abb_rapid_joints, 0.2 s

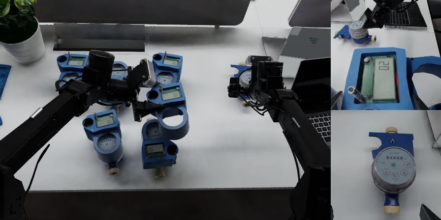R joints 4 107 86 -23 3 2, 523 -287 139, 68 -2 -73, -1 -100 1, 87. L joints -22 105 90 -22 49 33, 412 2 228, 18 -90 -39, -98 -20 1, 69. Camera -1 0 871, 50 -2 -87, 3 -100 4
T_ROB_R: MoveAbsJ [3.9,106.8,86.0,-23.4,2.9,2.2], vmax, fine, tool0;
T_ROB_R: g_MoveTo 87.3;
T_ROB_L: MoveAbsJ [-21.7,105.3,90.0,-21.8,48.8,33.0], vmax, fine, tool0;
T_ROB_L: g_MoveTo 69.0;

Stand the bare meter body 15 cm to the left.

T_ROB_R: MoveAbsJ [2.1,111.3,91.6,-26.5,1.3,1.5], vmax, fine, tool0;
T_ROB_R: g_MoveTo 87.8;
T_ROB_L: g_MoveTo 47.9;
